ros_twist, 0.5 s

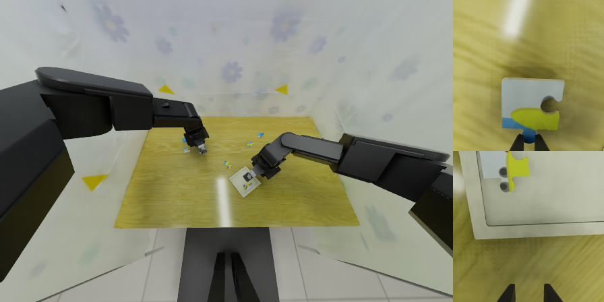R 418 -133 59, 3 1 -100, 82 58 3, 17. L 565 154 39, 0 -2 -100, -44 90 -2, 6. Base. Camera 218 25 596, 49 -1 -87, 0 -100 1

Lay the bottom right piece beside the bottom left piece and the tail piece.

right_twist: {linear: {x: -0.037, y: 0.017, z: -0.027}, angular: {x: 0.00, y: 0.00, z: 0.06}}
right_gripper: {position: 0.018}
left_twist: {linear: {x: 0.016, y: 0.018, z: -0.030}, angular: {x: 0.01, y: -0.02, z: 0.01}}
left_gripper: {position: 0.003}
cmd_vel: {linear: {x: 0.000, y: 0.000}, angular: {z: 0.000}}
